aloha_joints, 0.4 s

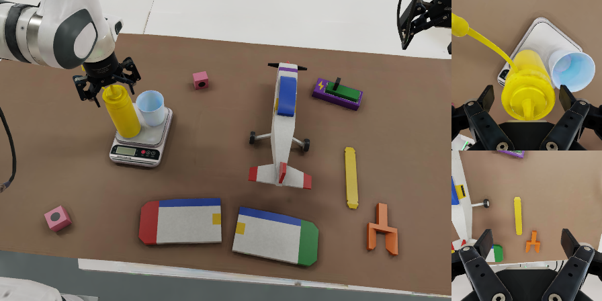R joints 1 0 3 -87 -1 87 9, 549 -366 373, -2 -3 -100, -7 -100 3, 88. L joints -5 -8 -8 -124 -2 118 -42, 505 326 177, -1 -1 -100, 54 -84 0, 86. Camera -4 8 856, 49 3 -87, 9 -100 2
[-0.083, -0.144, -0.142, -2.166, -0.034, 2.056, -0.725, 0.99, 0.015, 0.002, 0.050, -1.524, -0.023, 1.517, 0.151, 1.00]

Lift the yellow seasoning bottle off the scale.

[-0.082, -0.147, -0.145, -2.169, -0.025, 2.058, -0.732, 0.24, 0.015, 0.002, 0.050, -1.524, -0.023, 1.517, 0.151, 1.00]
